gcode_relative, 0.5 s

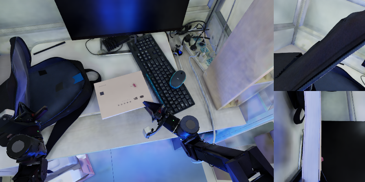R 468 -97 161, 75 66 -2, 2 1 100, 17. L 515 331 242, 94 34 -3, 33 -86 39, 0. Camera 226 -8 807, 43 -9 -90, -19 -98 1

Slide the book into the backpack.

T1 G91 G1 X0.5 Y5.0 Z3.0 A0.0 B0.3 C-0.3 S0.0
T2 G91 G1 X0.9 Y-0.8 Z0.1 A-0.2 B0.2 C-0.5 S0.0
